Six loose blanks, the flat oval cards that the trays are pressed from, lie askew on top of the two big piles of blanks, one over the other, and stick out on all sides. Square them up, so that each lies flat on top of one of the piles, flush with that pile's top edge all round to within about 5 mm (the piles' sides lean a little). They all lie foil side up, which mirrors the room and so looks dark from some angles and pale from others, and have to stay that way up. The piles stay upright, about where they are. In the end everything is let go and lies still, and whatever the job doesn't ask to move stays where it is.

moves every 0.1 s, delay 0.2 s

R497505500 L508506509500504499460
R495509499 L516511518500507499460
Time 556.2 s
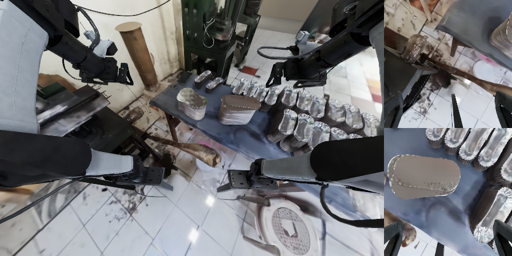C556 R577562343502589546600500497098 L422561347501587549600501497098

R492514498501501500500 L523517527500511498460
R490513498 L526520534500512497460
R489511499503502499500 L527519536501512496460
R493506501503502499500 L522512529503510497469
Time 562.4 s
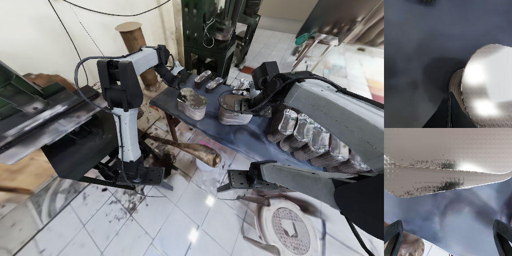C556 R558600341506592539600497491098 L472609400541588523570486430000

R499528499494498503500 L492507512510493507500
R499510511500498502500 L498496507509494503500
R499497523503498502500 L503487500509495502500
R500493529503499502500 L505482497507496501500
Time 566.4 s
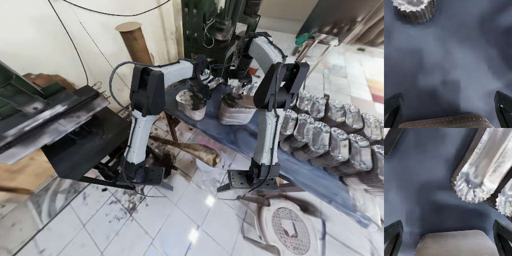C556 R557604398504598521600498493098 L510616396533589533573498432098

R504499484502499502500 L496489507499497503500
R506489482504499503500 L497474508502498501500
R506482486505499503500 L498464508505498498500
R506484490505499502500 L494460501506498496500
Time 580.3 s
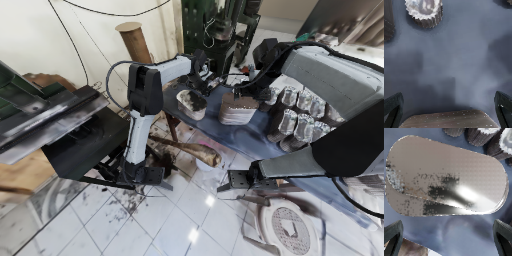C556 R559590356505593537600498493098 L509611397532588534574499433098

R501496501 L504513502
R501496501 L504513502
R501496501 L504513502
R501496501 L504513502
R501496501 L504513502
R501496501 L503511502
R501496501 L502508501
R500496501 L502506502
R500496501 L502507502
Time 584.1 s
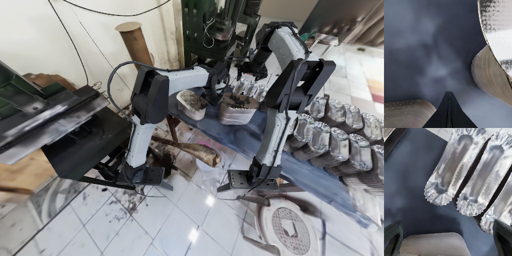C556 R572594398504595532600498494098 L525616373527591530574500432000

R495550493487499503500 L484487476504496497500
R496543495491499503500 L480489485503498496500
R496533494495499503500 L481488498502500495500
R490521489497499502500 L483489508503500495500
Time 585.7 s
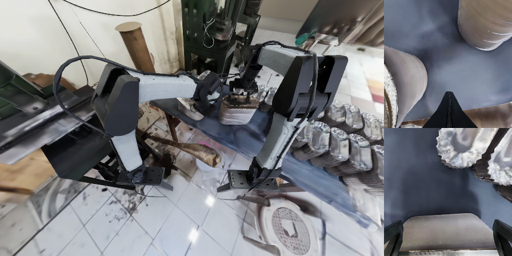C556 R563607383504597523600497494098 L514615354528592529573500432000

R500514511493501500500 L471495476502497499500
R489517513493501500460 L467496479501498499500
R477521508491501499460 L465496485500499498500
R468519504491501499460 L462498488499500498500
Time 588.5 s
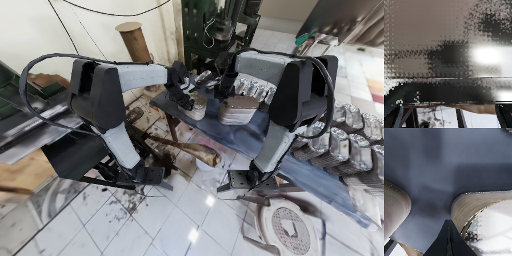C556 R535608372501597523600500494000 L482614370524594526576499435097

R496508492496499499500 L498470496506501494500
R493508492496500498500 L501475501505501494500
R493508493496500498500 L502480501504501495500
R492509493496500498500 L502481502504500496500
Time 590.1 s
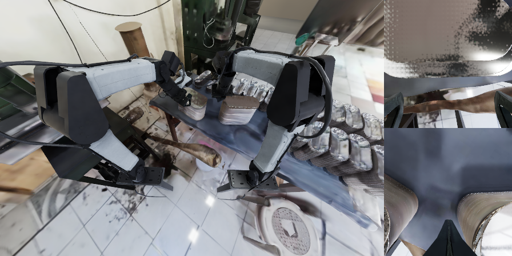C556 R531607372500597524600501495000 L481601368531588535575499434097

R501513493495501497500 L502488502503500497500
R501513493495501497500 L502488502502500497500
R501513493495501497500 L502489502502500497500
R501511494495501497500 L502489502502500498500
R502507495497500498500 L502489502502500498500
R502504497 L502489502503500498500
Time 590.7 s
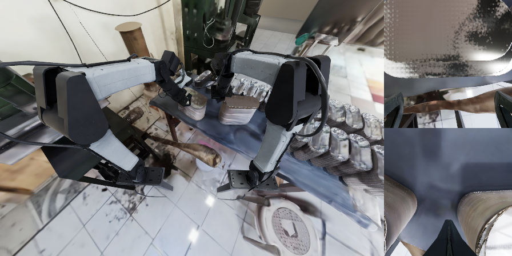C556 R531609371502598522600499494000 L481601368532588535575499434097

R502501498 L502489502503500498500
R501501498 L502489502502500498500
R501502498 L502489502503500498500
R501501498 L502489502503500498500
R501502498 L502489502503500498500
R501501498 L502489502503500498500
R501502498 L502489502503500498500
R501501498 L502490502502500498500
R501502498 L502492503
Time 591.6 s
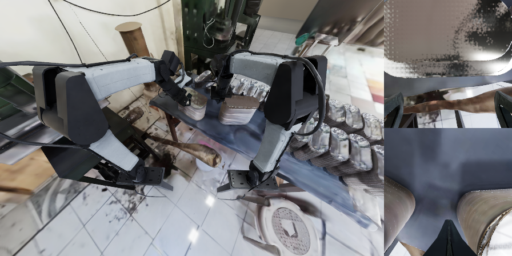C556 R531610371503598521600498494000 L480600368532588535575499434097

R501501498 L502495502
R501501498
R501501498
R501501498
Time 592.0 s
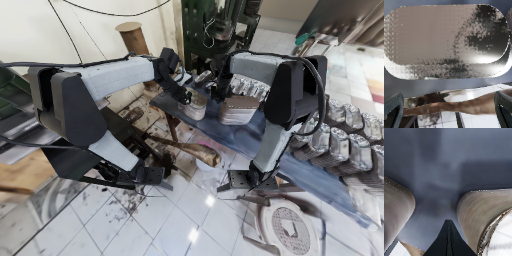C556 R531610371503598521600498494000 L481598368533587537575500434097

R499503513498500500500
R498504528497499500500
R497504532
R505503533 L509497511
R516500531497499501500 L517495522499499501500
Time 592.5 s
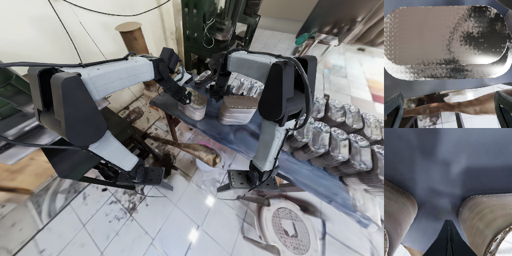C556 R529610376503598519600498494000 L481598368533587537575500434097

R520497534 L523495529
R528499527498499502525 L525507530497498503500
R534502517497498502525 L524517526495498504500
R535502510497497502518 L521518525496498504500
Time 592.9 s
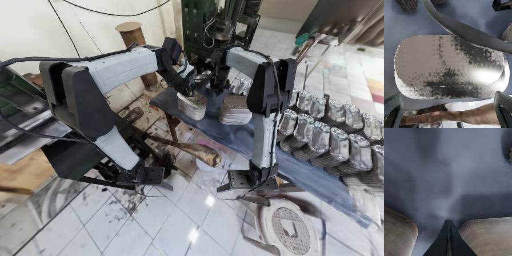C556 R533610389504598521600498493004 L486591376535585540575500434097

R538497507499497502526 L521517526497498504500
R539493502501496503525 L520516526497498503500
R540491498502496503514 L522515527498498503500
R539490491502496503526 L524518529497498503500
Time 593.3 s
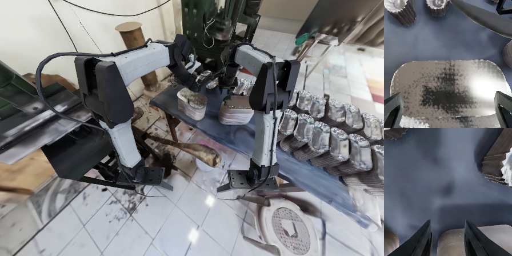C556 R545611393505598519600497491043 L494592385535585539575499434097

R536485488505496503525 L526520530497498504500
R527481489506496503514 L523520526496498504500
R513482492506496503524 L521527524496498505500
R502485495506496503524 L520533523495498505500
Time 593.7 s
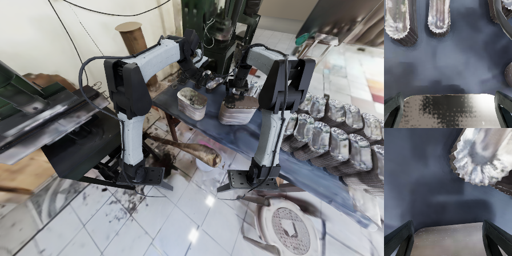C556 R559612389505599515600497491075 L503591397536584541575500434097

R497490494505497503513 L519535523495498505500
R495491490504497503500 L512539513496499505500
R494489490505498503500 L503540501495499506500
R494488492505498503500 L497549494493499507500
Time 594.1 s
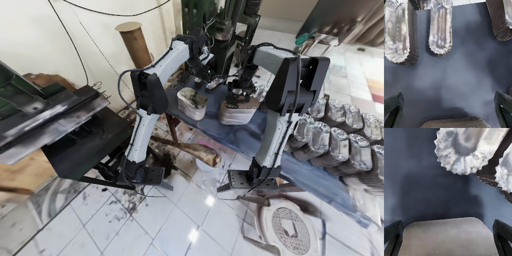C556 R563611386505599516600497492098 L511593406537582542575500434097

R493487494505498503500 L499543500496499506500
R493489496505498503500 L502539504499499505500
R494490496504498503500 L503530505500499504500
R494491493503498503500 L502534503499499504500
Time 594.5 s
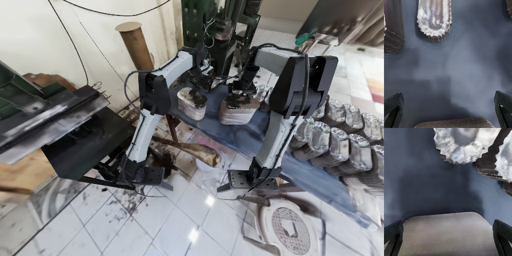C556 R562610383504598517600497492098 L510607404532588534575498434097

R493491491502498502500 L501536501498500505500
R493492488502498502500 L493526491496500507500
R492492485 L486511481495500508500
R496490498 L485506478495501508500
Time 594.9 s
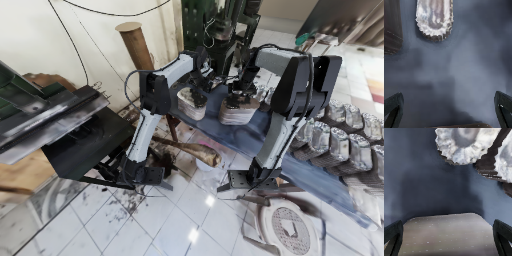C556 R562610383504598520600497493098 L510611405531589534575499434097

R499487511497499502500 L485497477496501508500
R500474513501499501500 L489491482499501506500
R501466510506500500500 L490495484499501506500
R502460497508500500500 L491501485498501506500
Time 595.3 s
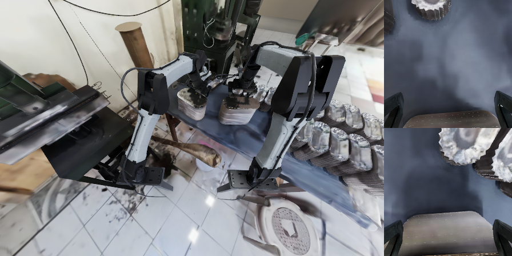C556 R562606385505597522600497494098 L506613400527592529576498434097

R501463495508500500500 L493505488498501506500
R500459485510500500500 L493506488498501505500
R499461473510500499500 L493505488498501505500
R498466462509500499500 L492503487498501505500
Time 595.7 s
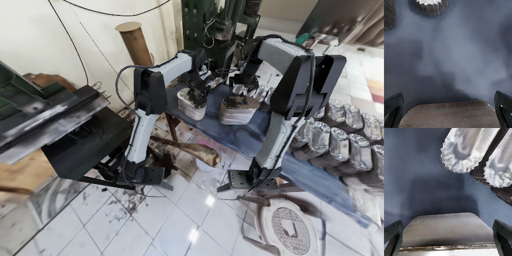C556 R562600385505597525600497494098 L505612397525593528575499434097

R497475459509500500500 L493501490499501505500
R497483461509501500500 L493501490499501505500
R497489461509501500500 L493501491500501504500
R496490463508500501500 L500502496500501503500
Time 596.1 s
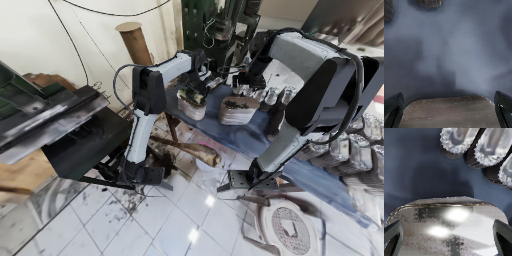C556 R561592372506595531600496494098 L504612395524593526575499434097

R495489463508500502500 L507502503500500501500
R495488467508500502500 L512501508
R496491479507500502500 L510491508502500498500
R497493492505500501500 L504491501501500499500
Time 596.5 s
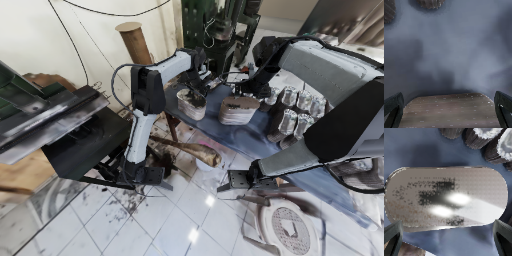C556 R560590358506594534600496494098 L504608396525593528575499434097

R499497501504500501500 L499486496500500498500
R499499503 L500485496
R499499503 L492477489
R499499503 L483473480500501499500
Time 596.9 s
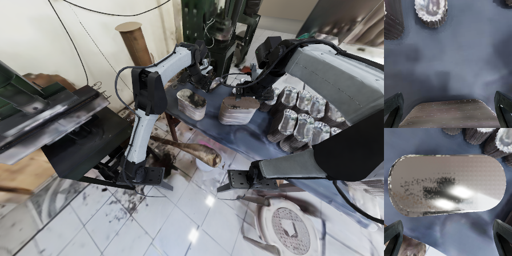C556 R560589354505593537600497494098 L507603398528591531575499434097

R499499502 L474471472
R499499502 L478477479499501500500
R499499502 L475488480500501500500
R499498502 L472501478
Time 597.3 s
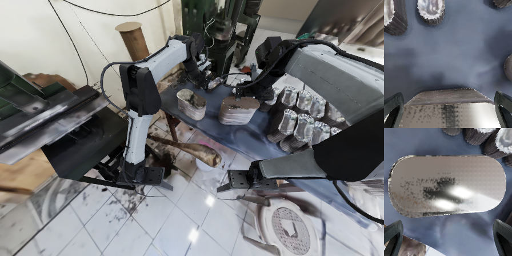C556 R560589354505593537600497494098 L503594392530590532575498434097

R499498502 L467511472
R499498502 L470504478
R499497501 L476499484503501499500
R499498501 L487498492504502499500
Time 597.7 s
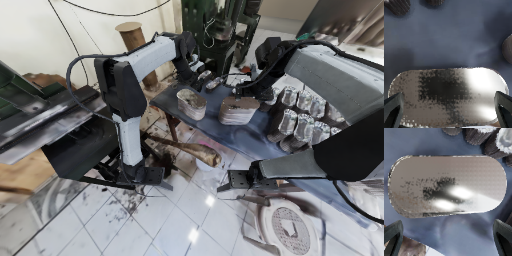C556 R560589354505593537600497494098 L493593384529591529575497434097

R499498501 L490502493502502500500
R499498501 L491505493
R499497501 L488507491500501502500
R499497501 L488506492
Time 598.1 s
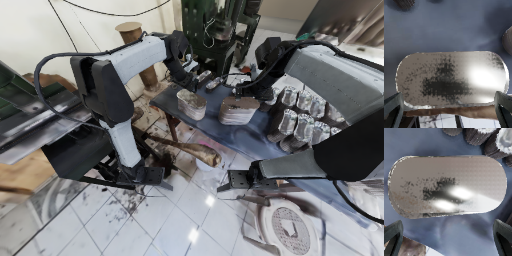C556 R560589354505593538600497494098 L488591380530590531575497434097

R499497501 L490503494500500502500
R499497500 L491504495
R499497500 L490505494
R499497500 L489507492
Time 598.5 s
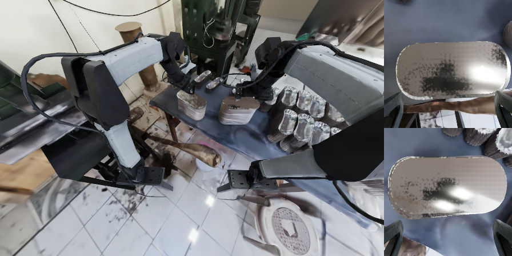C556 R560589354505592538600497494098 L485591377530590531575498434097

R499497500 L490506493
R499497500 L493505495
R499497500 L496506498
L497507498
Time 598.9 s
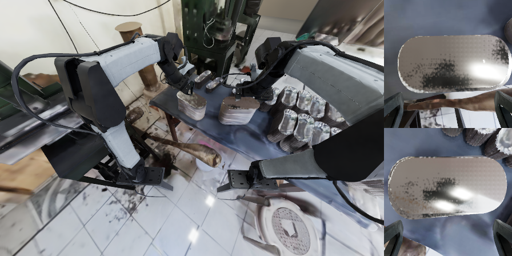C556 R560589354505592538600497494098 L483591376529591530575498434097

L497507498
L497507498
L497506499
L498506499
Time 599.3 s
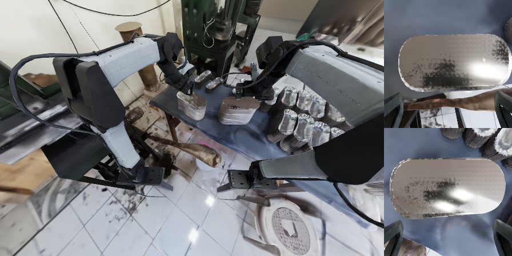C556 R560588354505592540600497494098 L482591375529591530575498434097

L498506499
L498506499
L498506499
L498506499
L498505499
L498503500
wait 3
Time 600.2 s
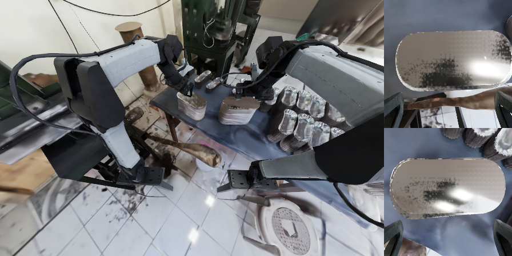C556 R560588354505592540600497494098 L482592375529591530575498434097

hold
hold
hold
hold
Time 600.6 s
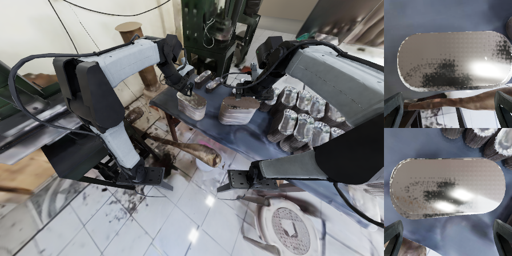C556 R560588354505592540600497494098 L482592375529591530575498434097

R503505486498500501500 L495504511499500501460
R506510472496500501500 L490507523499500500460
R508513460495499501500 L487510534498501500460
R507507467497499501500 L491513530497501499460
R505518482496499501500 L493515529496503499460
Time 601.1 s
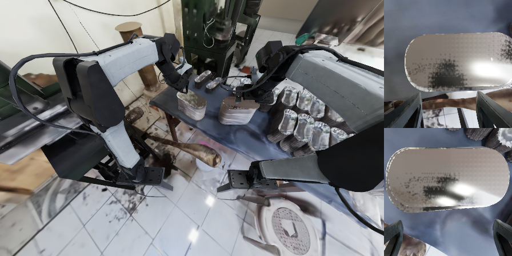C556 R560591350504593537600498494098 L479591379528590532575500434054

R502531496494498501500 L493512529496503499470
R501540502493498501500 L492507535497503499485
R501537505495499500500 L488513537497502499500
R502531506498499500500 L487520534496503499500
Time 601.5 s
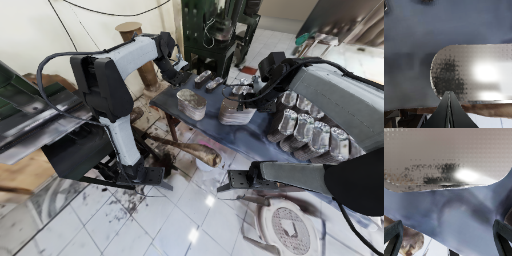C556 R561597343503594533600499494098 L474593390528590533576500435001

R502526506 L488525531495503499500
R502524505 L494529519496503498500
R502522505 L501531507498503498500
R499509519502500498500 L506538498499503498500
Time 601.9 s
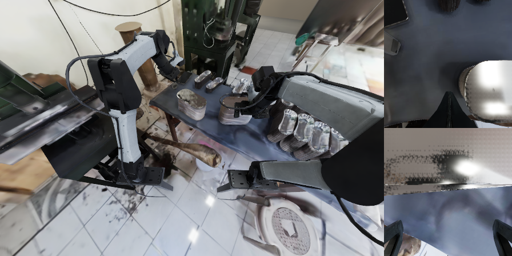C556 R561608342503596529600499494098 L468595402528590534576501435000

R496497532503501497500 L508541499500503498500
R494492537504501497500 L508528504503502497500
R492489536505501497500 L510515509506502496500
R498492529503502498500 L514502506506501498500
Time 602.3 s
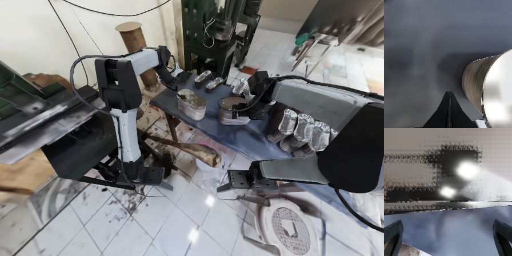C556 R560612346503596528600499495098 L467611401528592527576497435000

R502496525 L517495500505500499500
R504492505502502498500 L517491496504500500500
R504487491504502498500 L516490494503499500500
R504483481505502497500 L512493495
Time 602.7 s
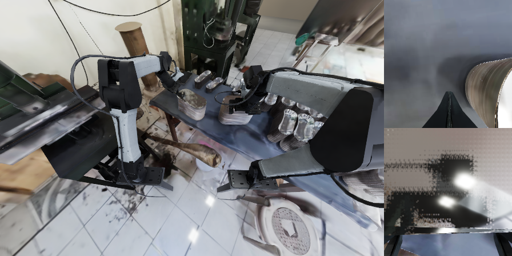C556 R558611352503596528600498495098 L468615401528591530575499434000

R503470484507502497500 L508497496
R502462492508501497500 L506499496
R503458499509501498500 L506499496
R504464503507501498500 L506497497
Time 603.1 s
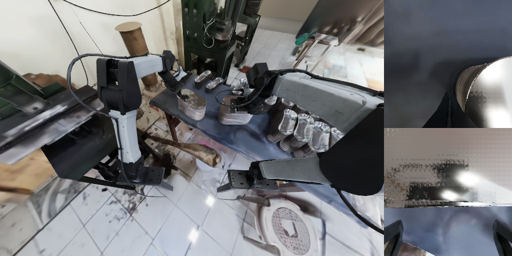C556 R557605348503594535600499494098 L472613399528591532575500433000

R506473516502501499500 L507496497
R509483528496500499500 L508496496
R511489538493499500500 L508497495
R512495541492499500500 L509497495
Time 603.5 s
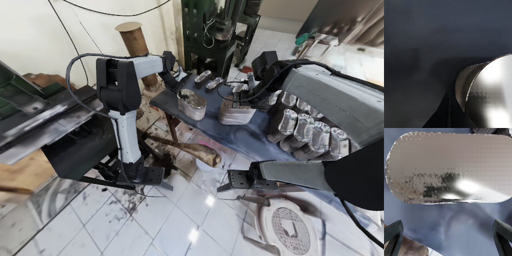C556 R557595351503591541600500494098 L472614399528591532575500434000

R512498538493498500500 L509497496
R510499535494497500500 L509497495
R511500536494497500500 L504500501499500498500
R512500537493498500500 L498503506497502497500
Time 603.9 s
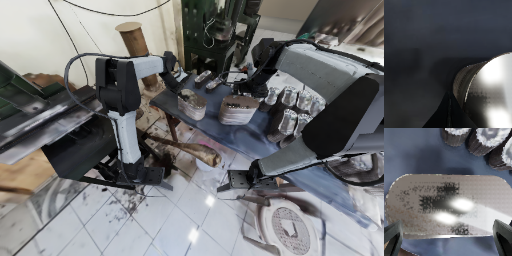C556 R560593365503593536600499493098 L473613398527591533576501435000

R512501536494498500500 L495505510496503496500
R512506535493498500500 L505506522496502497500
R512511532492498501500 L515513530496500500500
R512514533492498501500 L524519532495500501500
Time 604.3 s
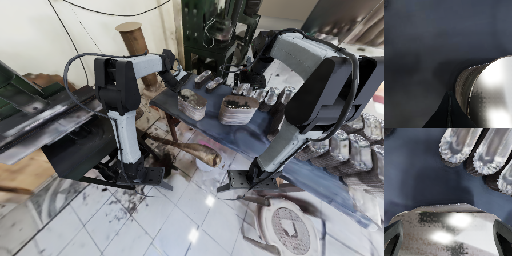C556 R563593379503594533600499493098 L472611401528590534576501434000

R509522518491498501500 L531521526495500500500
R506528502489498501500 L536519521496500498500
R503531492488498501500 L538517518496500496500
R503531494490498501500 L541515510498499497525
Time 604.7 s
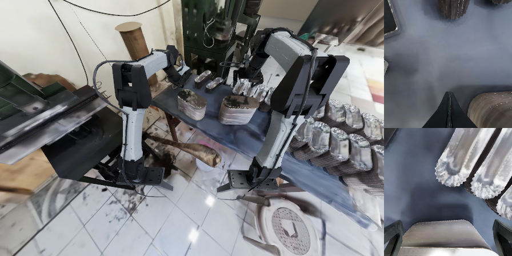C556 R566597390502596528600500493098 L477611413530588536575502434000

R503534496491499500500 L545515502498498498525
R503534497492499500500 L544517494498498499518
R503526499495499500500 L541513485497498501526
R504519501 L534511476494497503525
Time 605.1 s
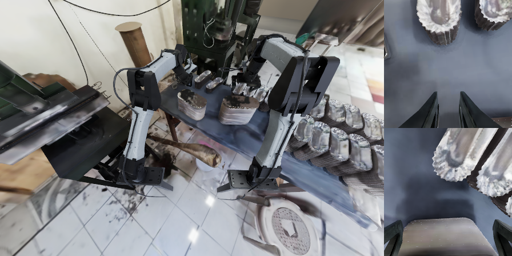C556 R565604388502598521600500494098 L490611418533586538574501433024

R504514501500499500500 L529510470492496504514
R504511501 L518509474493496504500
R499506494 L518506472495496503526
R495496491501500499500 L521501469497497502525
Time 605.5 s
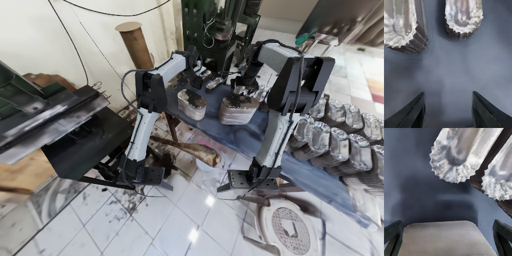C556 R565609388502598519600499494098 L502612411532588536574501433050

R492491487502500498500 L525493470501497500513
R490487484503501497500 L515486479504498498524
R488487482504501497500 L503486485504498497524
R491490484503501497500 L494489492503498497513
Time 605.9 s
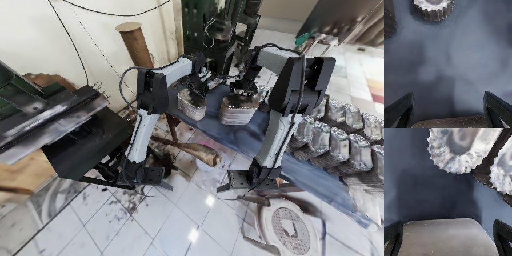C556 R564611385502598518600499494098 L507616400528591530574500433080

R495494486502502497500 L490491498503497497500
R499497486 L492494498503498498500
R500499483498502498500 L493496495
R503496497496501499500 L502496501500499499500
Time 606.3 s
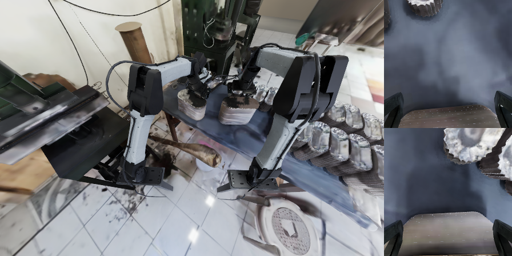C556 R560608382503597523600498495098 L506614396529590533574500433098

R506494512494501498500 L510497507497499500500
R507494515493501498500 L512498509497499500500
R506476511501500498500 L510484506496499500500
R504457496506500498500 L504477496493500503500
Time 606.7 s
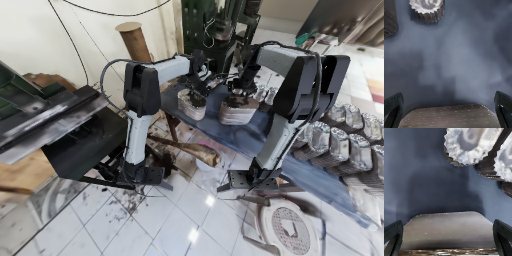C556 R560605385504597525600498494098 L507608397531588536575501433098

R503454480508500498500 L493475486492500503500
R504453472510501498500 L481480476491500504500
R504464465508501498500 L472496466488501505500
R503481471504501498500 L474495471490501504500
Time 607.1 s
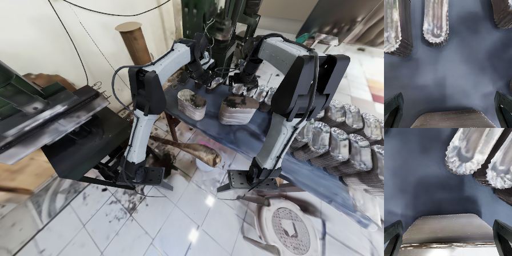C556 R560598384503596529600498494098 L509596400533586539575501434098

R502492477502501498500 L477490478495501502500
R501497481 L483489483497501501500
R501496482 L486493484497501501500
R502492485503500498500 L489496488
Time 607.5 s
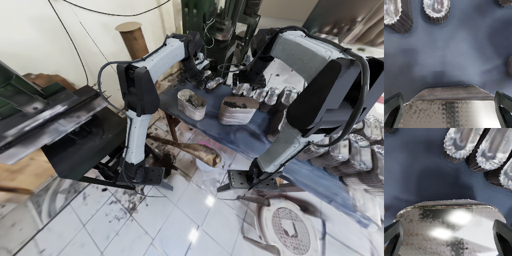C556 R560591374503594533600499494098 L500594393528590532575499434098

R502491488503500498500 L490499489497501501500
R503493490503500499500 L492499490
R502494492 L493497491
R502496491 L493496491
